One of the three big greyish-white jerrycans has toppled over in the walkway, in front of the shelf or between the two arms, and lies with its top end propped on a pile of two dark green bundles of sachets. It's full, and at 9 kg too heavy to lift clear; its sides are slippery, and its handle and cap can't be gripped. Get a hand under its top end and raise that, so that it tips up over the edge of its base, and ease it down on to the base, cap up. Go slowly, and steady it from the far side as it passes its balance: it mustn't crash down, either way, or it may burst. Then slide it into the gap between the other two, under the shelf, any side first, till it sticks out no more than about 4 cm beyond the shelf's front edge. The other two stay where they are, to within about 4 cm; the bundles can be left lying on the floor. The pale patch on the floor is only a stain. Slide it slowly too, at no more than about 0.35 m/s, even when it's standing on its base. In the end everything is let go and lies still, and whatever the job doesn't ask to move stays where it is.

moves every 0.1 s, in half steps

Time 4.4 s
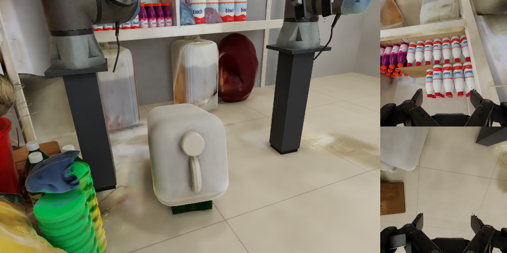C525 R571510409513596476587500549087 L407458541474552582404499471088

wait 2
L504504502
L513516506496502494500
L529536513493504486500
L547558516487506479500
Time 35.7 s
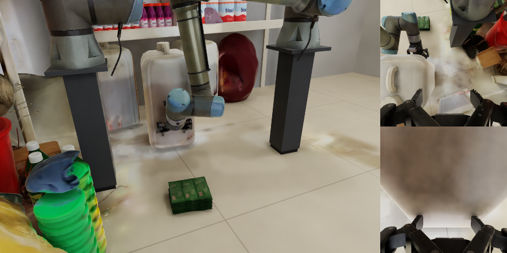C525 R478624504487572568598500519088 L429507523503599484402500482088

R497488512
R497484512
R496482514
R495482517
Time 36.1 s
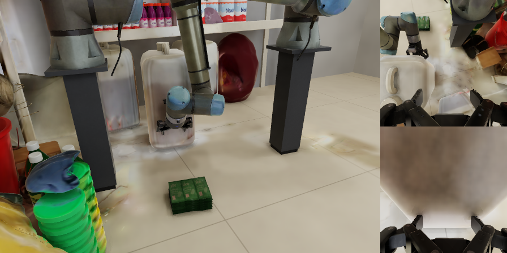C525 R478623505487572568598499519088 L429507523503599484402500482088

R494480519
R493478521
R493476521
R492476523
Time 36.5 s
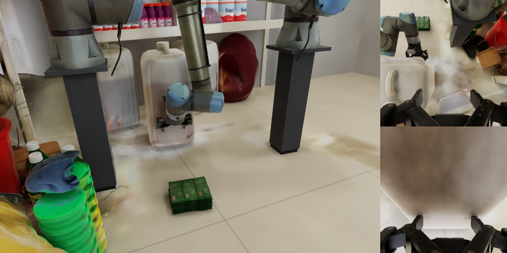C525 R478620507487572568598499519088 L429507523503599484402500482088

R492480518
R492478523
R490478522
R489468535
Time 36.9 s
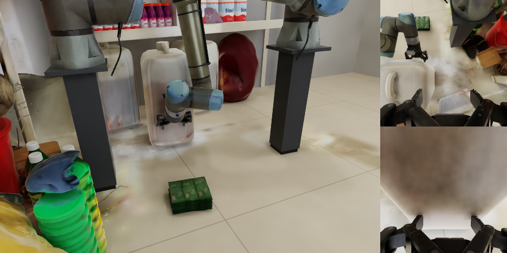C525 R478619508488572568598499519088 L429507523503599484402500482088

R490474528
R488468536
R490480522501500503500
R490466537
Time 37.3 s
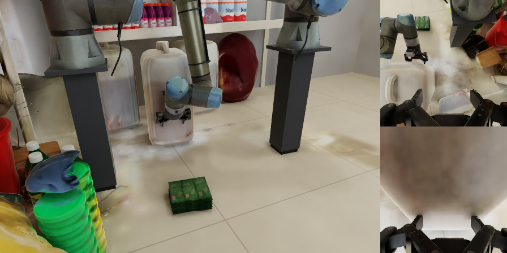C525 R477617511487572568598499519088 L429507523503599484402500482088

R493476525
R490468537
R491482520
R491470535
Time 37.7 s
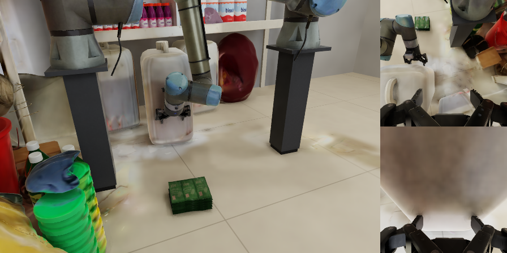C525 R477614514487572568598499520088 L429507523503599484402500482088

R492478523
R491468535
R491476525
R492472529
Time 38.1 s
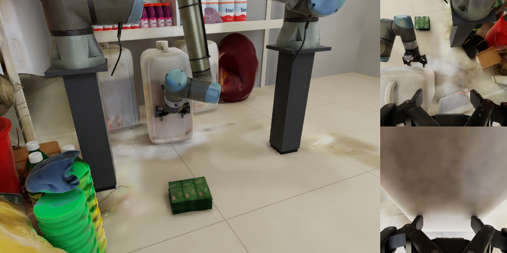C525 R477612516487572568598499520088 L429507523503599484402500482088

R490480522503500503500
R490472533
R492476527
R489468539
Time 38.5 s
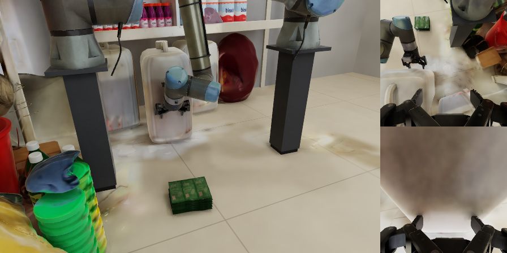C525 R476611519486572568598499521088 L429507523503599484402500482088

R490478522
R489468539
R500500500500500500500
R500500500
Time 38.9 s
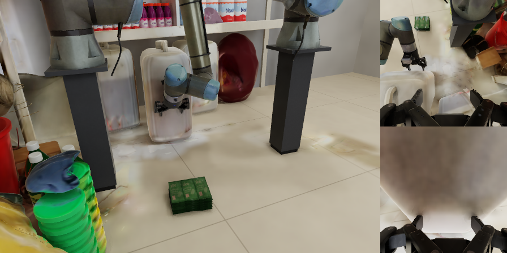C525 R476609521486572568598499521088 L429507523503599484402500482088

R503512484
R502508490
R498498504
R495494511
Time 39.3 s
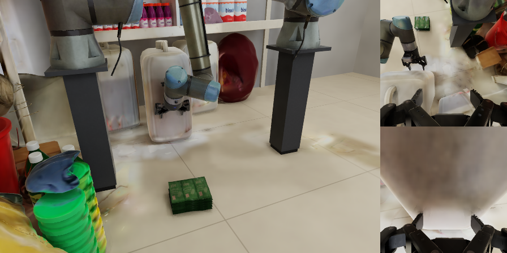C525 R476610520486572568598499521088 L429507523503599484402500482088

R496492514
R494490513
R495490511
R495490511
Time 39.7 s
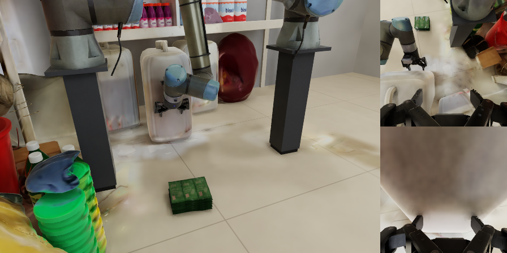C525 R475609521486572568598499521088 L429507523503599484402500482088

R497490512499500502500
R496486514
R495482517
R495480517
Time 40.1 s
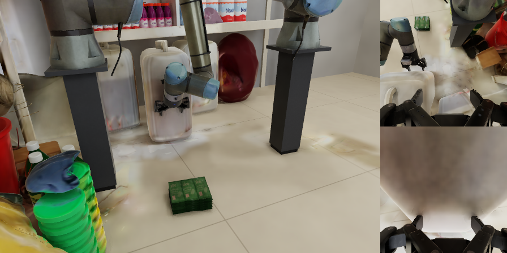C525 R476608523486573567598499521088 L429507523503599484402500482088

R493478521
R493478521
R492472529
R491474526503500503500
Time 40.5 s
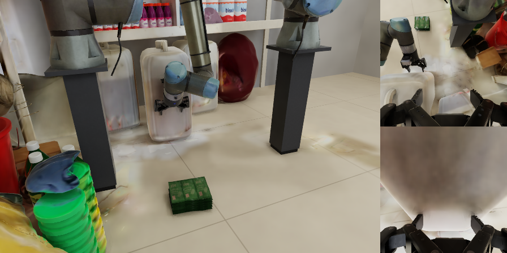C525 R475607524486573567598499522088 L429507523503599484402500482088

R491466535
R491476525
R489464539
R491476525
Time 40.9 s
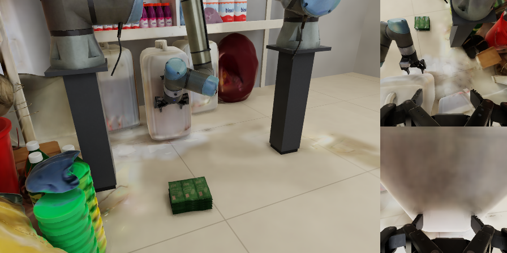C525 R475604527486573567598499522088 L429507523503599484402500482088

R491468535501500503500
R492476523
R491468535
R491476525
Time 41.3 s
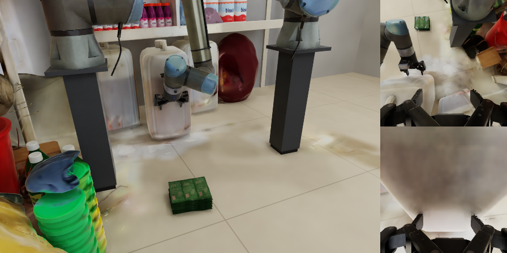C525 R475602529485573566597499523088 L429507523503599484402500482088

R489464539501500503500
R491476525
R489470535
R493480521501500503500
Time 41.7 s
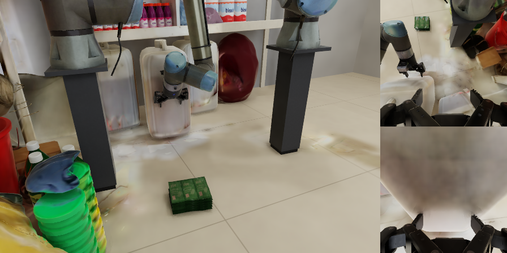C525 R474600532485574566597499523088 L429507523503599484402500482088

R488468536
R493476525497500501500
R491466535
R493478521497500501500
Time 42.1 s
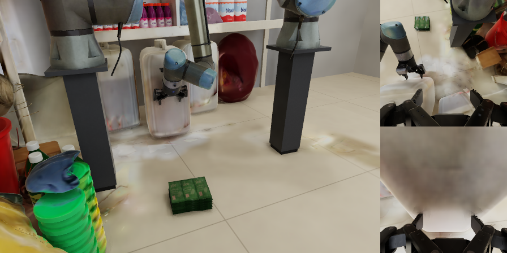C525 R474598534485574565597499524088 L429507523503599484402500482088

R491468535
R492480523503500503500
R491468535
R493476525
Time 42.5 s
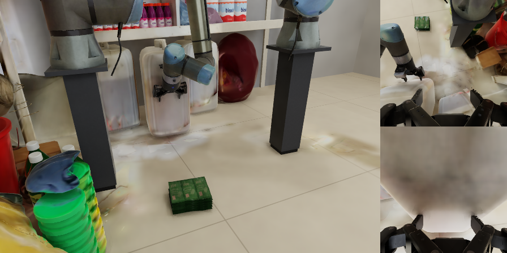C525 R473596537485575564597499524088 L429507523503599484402500482088

R493474530
R495480522505500504500
R490468537505498504500
R492476527
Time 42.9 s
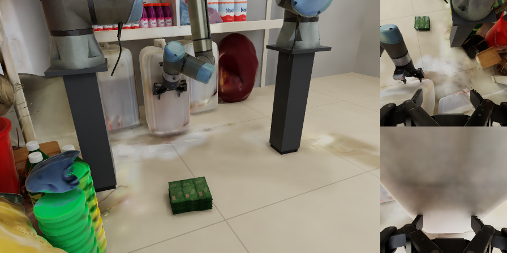C525 R473594539484574565597499525088 L429507523503599484402500482088

R491468535505498502500
R492476523
R491470535505500502500
R495484517
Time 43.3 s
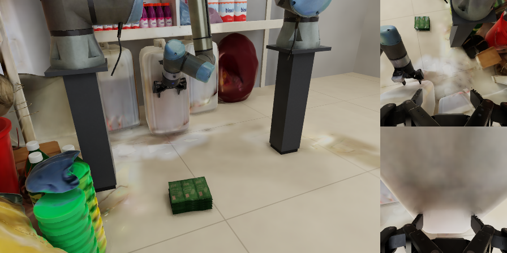C525 R472592541483574565597499526088 L429507523503599484402500482088

R493478525505500504500
R496488509
R497492507
R498494504
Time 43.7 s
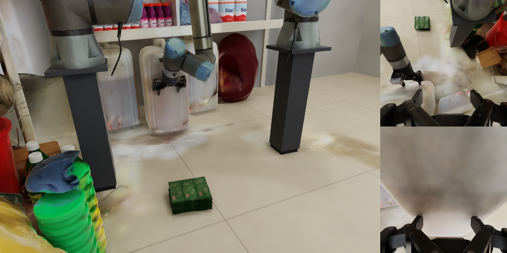C525 R472591543482573566596500526088 L429507523503599484402500482088

R500500500500500500500
hold
R501500498
R502500496
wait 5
R496520500
R489572500496500498500
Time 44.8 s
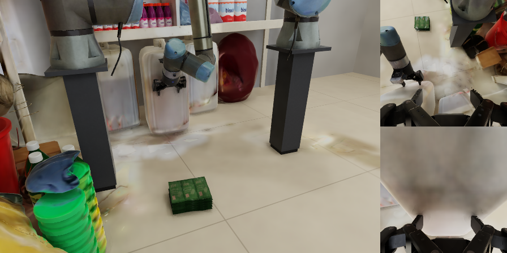C525 R472593543482573566596499526088 L429507523503599484402500482088

R484640497494500499500
R490692493490500498500
R504708491490500498500
R516688489492502499500
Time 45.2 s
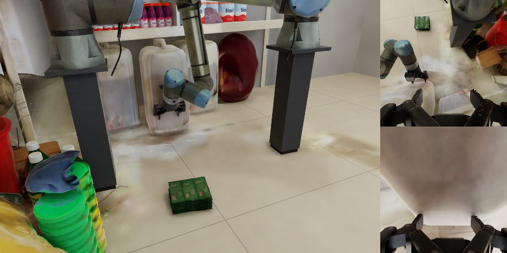C525 R471625541483577562596499526088 L429507523503599484402500482088

R517632490
R511562496
R503516499
hold
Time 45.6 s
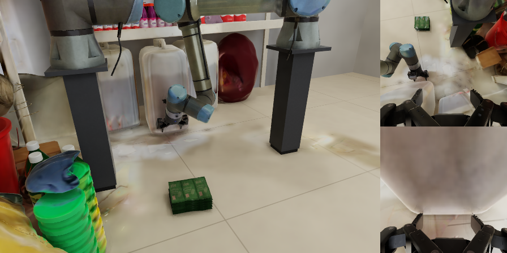C525 R473637540484577561597500526088 L429507523503599484402500482088

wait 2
R497496503490500498500
R495494507482500496500
R495490511484500497500
R494492513494500499500
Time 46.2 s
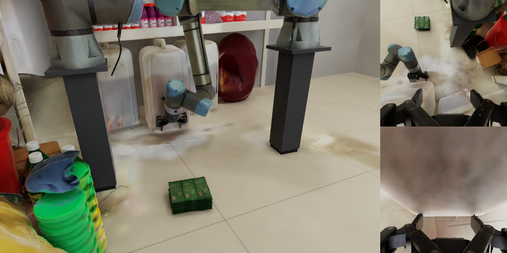C525 R472636541485582555597500526088 L429507523503599484402500482088

R497492512
R497490512
R496488509
R497488512
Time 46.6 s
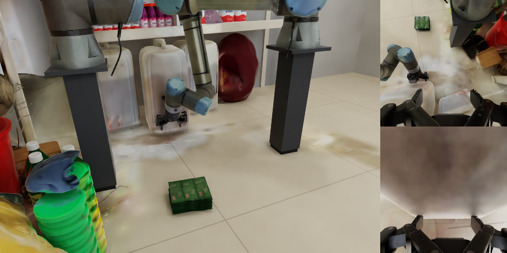C525 R472636542485583554597500526088 L429507523503599484402500482088

R495486515
R495484517502498501500
R492478523
R491476525
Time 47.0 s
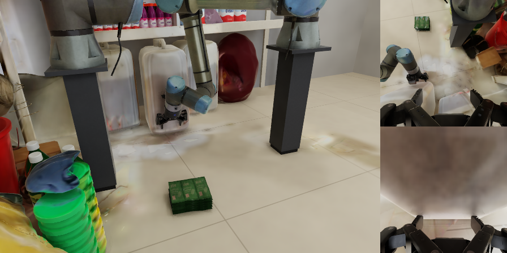C525 R472634543485583554596499527088 L429507523503599484402500482088

R491474526
R491474526
R489472530
R489476526
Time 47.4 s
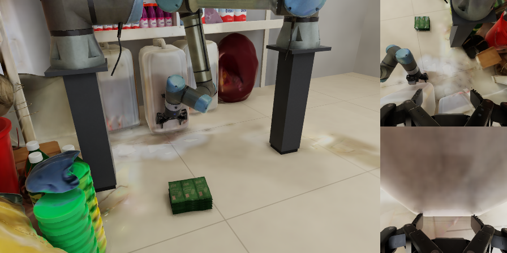C525 R472633545485583554596499528088 L429507523503599484402500482088

R487462540503500503500
R489470530
R489462539501498503500
R489474526
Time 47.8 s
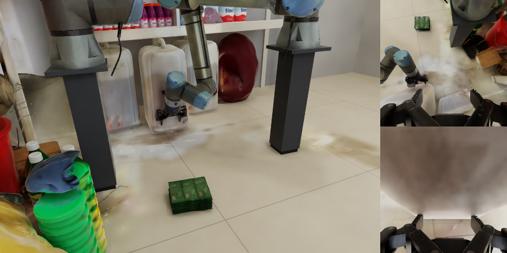C525 R472630547484583553596500529088 L429507523503599484402500482088

R487468534
R487472529
R487462540
R491472526504500502500
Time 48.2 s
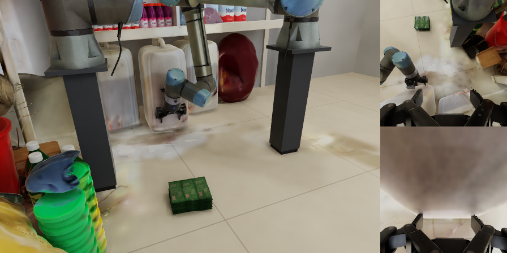C525 R471628549484583553596500529088 L429507523503599484402500482088

R488466536
R491478525
R488466538
R492474527503500503500
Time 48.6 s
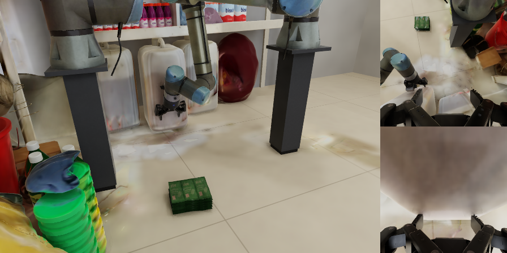C525 R471625552484583553595499530088 L429507523503599484402500482088

R488466538
R491478525
R489466539
R490474528503500503500
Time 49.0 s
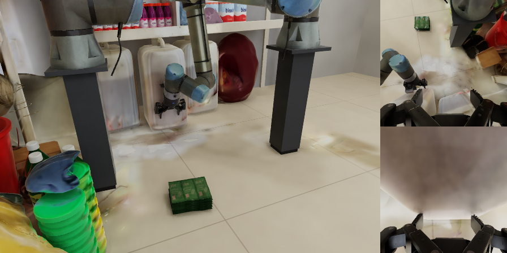C525 R470624554483583553595500531088 L429507523503599484402500482088

R488464543
R492474529504498502500
R489466539
R488466538
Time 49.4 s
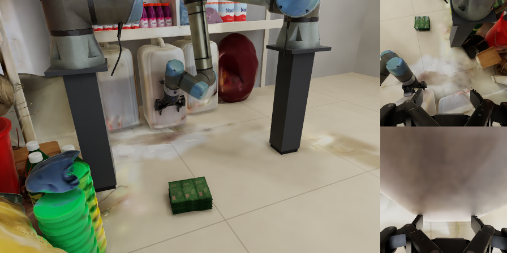C525 R470622557483583553595499532088 L429507523503599484402500482088

R486472531
R486464537
R492472529503500503500
R491472531
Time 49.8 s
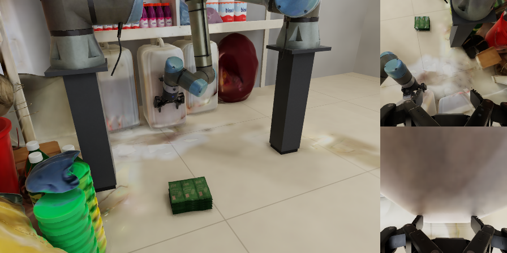C525 R469619559482583553595499532088 L429507523503599484402500482088

R491476526
R489464539505498504500
R490472528505498504500
R489462541505498502500
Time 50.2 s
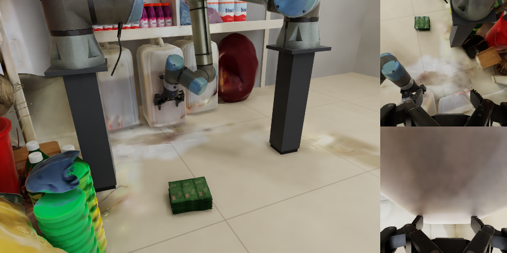C525 R469617561481582553594500534088 L429507523503599484402500482088

R491478525
R488466538505498502500
R490474528505500504500
R488466538507498505500
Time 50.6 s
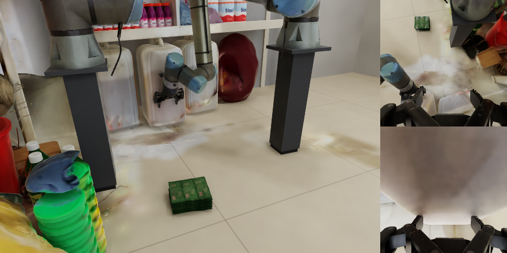C525 R468615564481582554594499535088 L429507523503599484402500482088

R490472528505500504500
R488470536505498504500
R490474528
R488464543507498503500
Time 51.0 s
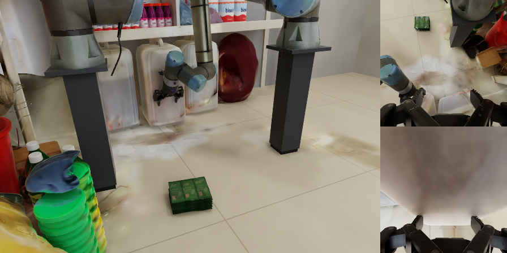C525 R467613566479581555593500536088 L429507523503599484402500482088

R491470531507500503500
R488462543507498503500
R491474525
R488464536505500504500
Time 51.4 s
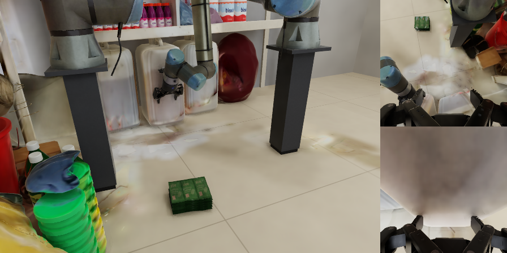C525 R467610569478580556593499537088 L429507523503599484402500482088

R491474525505500504500
R488464538505498504500
R490474528505498502500
R491478520
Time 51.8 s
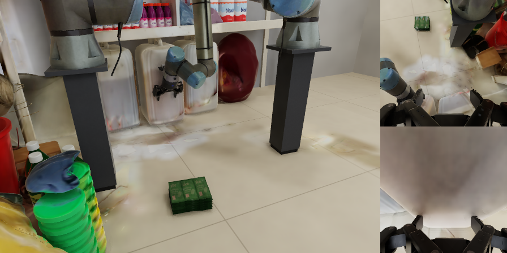C525 R466607572477579556592500538088 L429507523503599484402500482088

R491478520
R492474523505500504500
R491472526505500504500
R491468531
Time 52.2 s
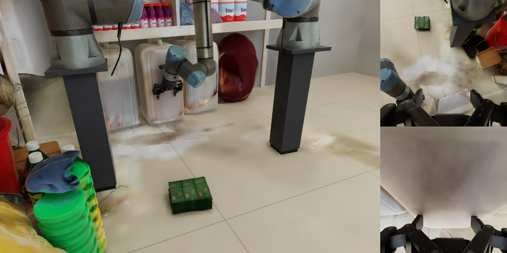C525 R466606573476579557592500539088 L429507523503599484402500482088

R490472528
R488466536505498504500
R491476526505498504500
R486462542507498505500
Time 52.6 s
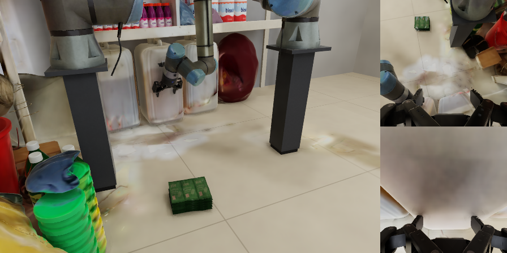C525 R465604576475578557592500540088 L429507523503599484402500482088

R500500500500500500500
R500500500
R504512486
R503508493
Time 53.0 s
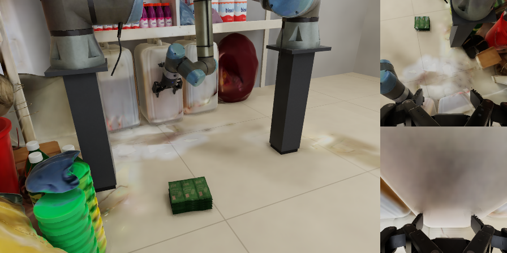C525 R465604575475578557592500540088 L429507523503599484402500482088

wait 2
R501498503500502500500
R499496506502504501500
R498494510
R495490511
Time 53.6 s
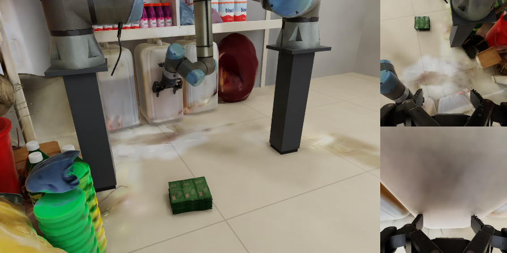C525 R465604576476578558592500538088 L429507523503599484402500482088

R497492512
R496488514502498501500
R496490514
R494486513
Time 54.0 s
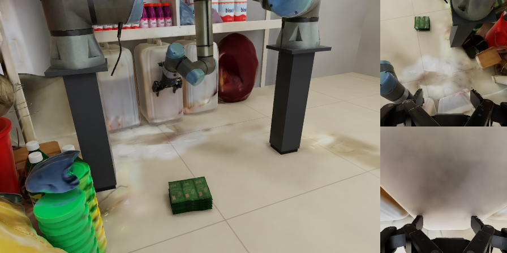C525 R465603577475578558592499540088 L429507523503599484402500482088

R494484515503500503500
R495480517
R494478519
R496478520504500502500
